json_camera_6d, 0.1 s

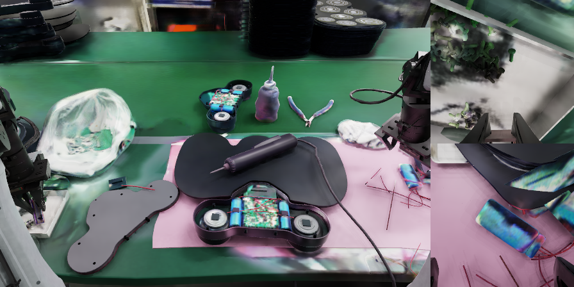R 431 27 678, 36 57 74, 50 55 -67, 83. L -380 134 649, 8 85 53, 92 -27 28, 17. Camera 541, -3 -76 -64
{"right": {"position": [0.431, 0.027, 0.678], "rotation": [0.789, -0.608, 0.089, 0.501, 0.553, -0.666], "gripper": 0.083}, "left": {"position": [-0.380, 0.134, 0.649], "rotation": [-0.381, -0.461, 0.801, 0.921, -0.268, 0.283], "gripper": 0.017}}

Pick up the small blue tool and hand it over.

{"right": {"position": [0.431, 0.027, 0.675], "rotation": [0.866, -0.487, -0.117, 0.243, 0.613, -0.752], "gripper": 0.094}, "left": {"position": [-0.380, 0.134, 0.649], "rotation": [-0.381, -0.461, 0.802, 0.921, -0.268, 0.283], "gripper": 0.001}}
